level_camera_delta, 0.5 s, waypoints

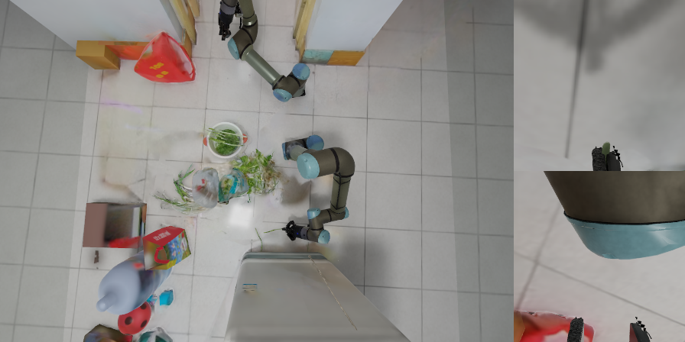R -208 1110 891, -32 94 -12, 37 1 -93, 32. L 183 1351 -295, -61 79 -5, 8 0 -100, 3. Camera 1446, 0 100 7, 100 0 0

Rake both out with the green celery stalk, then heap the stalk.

R500500500500500500499 L524425609500521500497
